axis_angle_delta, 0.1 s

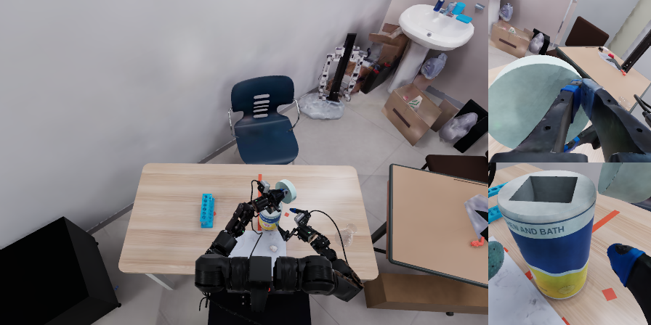R 306 -109 159, 68 71 -19, 72 -69 -4, 92. L 371 -102 280, 48 -88 2, -80 -43 43, 0. Camera -186 32 1369, 54 3 -84, 3 -100 -2

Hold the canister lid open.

right position: 1.4 -1.8 1.9; rotation: 0.54 0.07 -0.84 5.5
left position: -0.4 1.0 0.2; rotation: 0.75 0.44 0.50 1.0
